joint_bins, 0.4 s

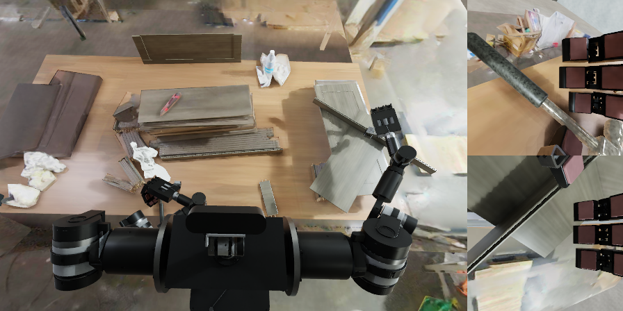R joints 138 -51 -82 -42 -85 -35 75, 706 -807 228, 55 47 -68, 69 -72 6, 44, tips -22 93 160, -33 137 165, -35 157 140, -33 177 113. L joints 61 97 144 56 65 -112 117, 322 429 22, 55 28 -79, 30 -95 -13, 21, tips -19 -99 158, -32 -130 148, -41 -135 112, -39 -152 86. Camera -38 -15 1370, 43 1 -90, 2 -100 0

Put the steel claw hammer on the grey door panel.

89 124 121 38 65 135 223 107 127 128 128 130 131 131 129 132 131 129 132 131 128 128 129 126 127 128 128 0 131 127 127 132 128 127 145 154 105 145 154 106
